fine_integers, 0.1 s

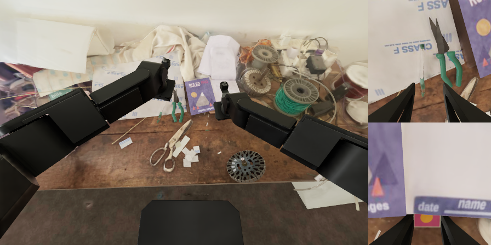R 591 -127 13, 31 4 -95, 15 -99 0, 34. L 617 112 96, 23 -7 -97, -25 -97 1, 40. Base. Camera 218 27 600, 49 1 -87, 1 -100 -1
59103,-12746,1333,-30711,-2344,-5017,3380,61655,11240,9627,30544,-3896,3671,4006,0,0,0

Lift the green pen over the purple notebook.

59101,-12758,1335,-30726,-2341,-5021,2641,62777,11747,9540,30350,-4036,4133,3513,-5,0,0
